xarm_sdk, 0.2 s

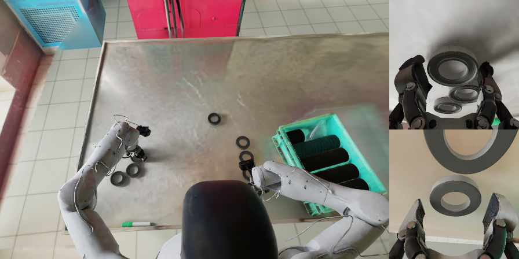R 307 -248 18, 0 0 -100, 21 -98 0, 93. L 517 313 13, 0 0 -100, -53 -85 0, 75. Camera 72 38 1096, 47 -2 -88, -6 -100 -1
right.set_servo_cartesian([306.8, -247.6, 18.4, 179.9, -0.2, 12.4])
right.set_gripper_position(658)
left.set_servo_cartesian([516.5, 312.7, 13.1, 179.9, 0.0, -31.8])
left.set_gripper_position(530)

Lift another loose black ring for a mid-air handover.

right.set_gripper_position(671)
left.set_servo_cartesian([516.5, 312.7, 13.0, 179.8, 0.1, -31.8])
left.set_gripper_position(424)
